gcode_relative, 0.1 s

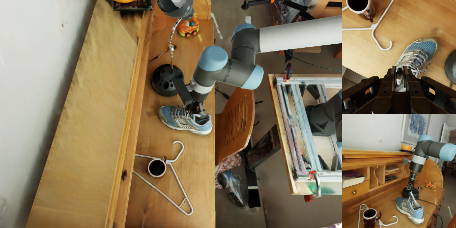R 644 87 223, 16 9 -98, 46 -89 0, 12. Camera 690 519 1049, 3 -44 -90, -100 -7 1

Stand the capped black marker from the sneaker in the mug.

G91 G1 X0.1 Y0.1 Z-0.3 A0.0 B0.0 C0.0 S0.0
